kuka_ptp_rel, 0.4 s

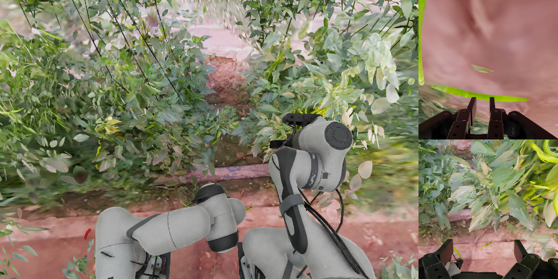R joints -5 -64 -8 -162 -1 125 -8, 344 -318 727, 45 2 -89, -3 -100 -4, 88. L joints -76 76 13 -114 31 154 8, 239 69 48, 23 63 -74, -94 35 0, 23. Camera -126 -11 1509, 54 -2 -84, -1 -100 2

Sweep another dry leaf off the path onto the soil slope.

R: GRIP(88.4)
L: PTP_REL {A1 -0.07, A2 -0.12, A3 0.02, A4 -0.15, A5 -0.01, A6 0.01, A7 -0.04}
L: GRIP(22.7)
